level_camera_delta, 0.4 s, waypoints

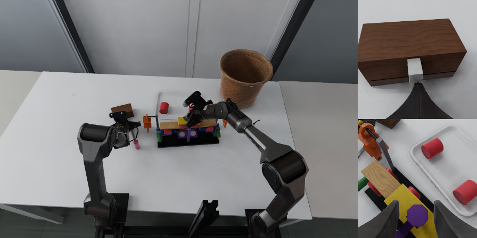R 56 741 521, -51 75 42, 64 0 77, 39. L -266 912 603, -15 54 83, 98 0 18, 0. Camera 937, 1 83 56, 100 -2 0

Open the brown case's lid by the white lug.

R500500500500500500501 L493473516499500501500
